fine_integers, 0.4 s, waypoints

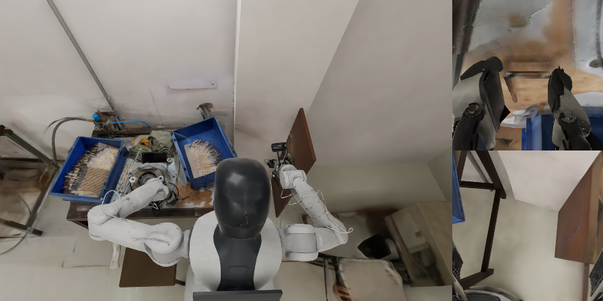R 459 -249 290, 79 10 -60, 12 -99 0, 120. L 341 319 22, 13 -25 -96, 88 48 0, 37. Camera -163 40 1395, 52 -2 -85, -3 -100 1
45855,-24945,29029,-27584,-1743,-13791,12020,34056,31903,2179,14765,24807,-2193,3697

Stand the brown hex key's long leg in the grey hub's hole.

45855,-24945,29029,-27584,-1743,-13791,12020,34603,32417,8664,17441,22834,-1002,0
